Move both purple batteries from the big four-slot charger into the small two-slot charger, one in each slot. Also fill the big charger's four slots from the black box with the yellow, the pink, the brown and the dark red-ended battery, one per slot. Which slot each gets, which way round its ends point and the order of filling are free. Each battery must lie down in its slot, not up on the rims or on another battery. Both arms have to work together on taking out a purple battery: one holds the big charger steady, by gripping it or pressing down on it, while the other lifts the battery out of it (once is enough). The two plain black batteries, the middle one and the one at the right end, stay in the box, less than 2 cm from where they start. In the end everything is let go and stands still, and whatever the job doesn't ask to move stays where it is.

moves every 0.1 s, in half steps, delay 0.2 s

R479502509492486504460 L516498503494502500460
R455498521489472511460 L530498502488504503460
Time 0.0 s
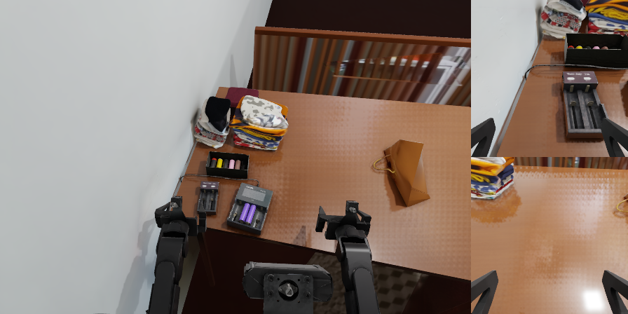C551 R575697362507536593600498493100e578694241 L458697367505536593600501494099e441694248

R454490533491468511460 L543486508488508503460
R452492535489468511460 L547480509490508501460
R450502531487466511460 L543482510490506503475
R450504529486466509470 L545488507488506503492
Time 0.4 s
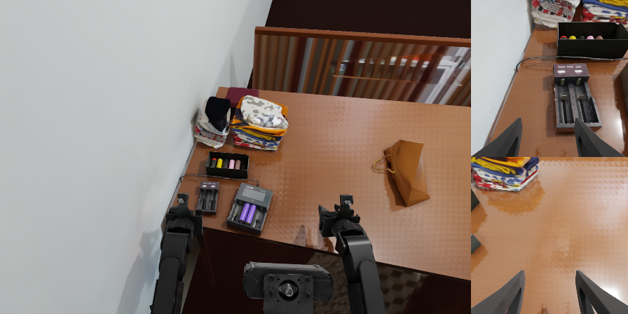C551 R566697365487544589599507511039e582693246 L463698367507545589600502491040e443695251

R454504531484468509490 L545486509490506501500
R450502531485468511500 L543486510490506501500
R452504531487468511500 L543490508488506503500
R454508529485468511500 L543492508488508503500
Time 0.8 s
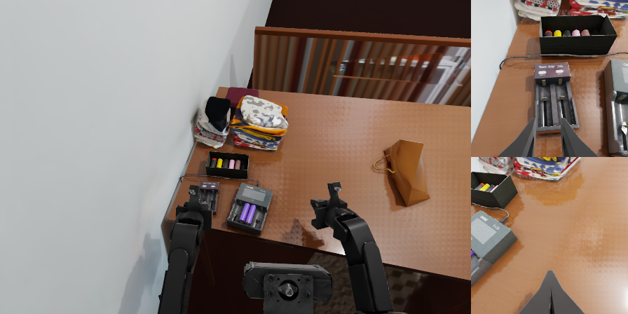C551 R556698369465550579593517531000e587692256 L470697368510553584599503487023e445695256

R456512529483470509500 L543494508488508501500e506498536
R454508531484470509500 L541498508488506503500e504498538
R452508531485468511500 L543502508488508503500
R454510531483468511500 L541508508486506503500
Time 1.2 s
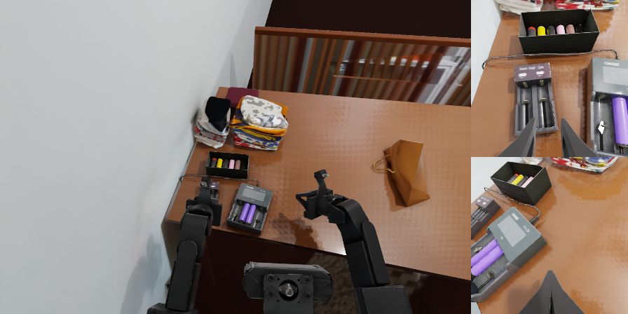C551 R543698374440554559580531552000e590688271 L479695370513562578598503481023e448695264

R456514531481470511500 L545510507486506503500
R452514529481470511500 L551510507486506503500
R451516527481470511500 L547514507484506503500e508494540
R449514525481468513500 L545516507484506501500e502492542
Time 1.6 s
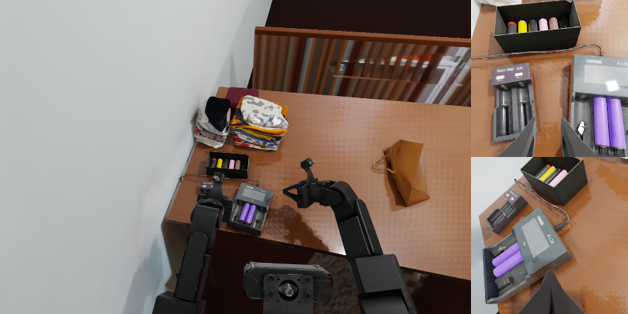C551 R534698379424554537562544565000e590682287 L486696371515569571597503476023e451695270

R451534523484478509500 L543518508486508505500
R453552523490492503500 L538520506484506505500
R468544506492496500500 L524516503490504503500
R484546495492498500500 L530510506492506500500e502492528
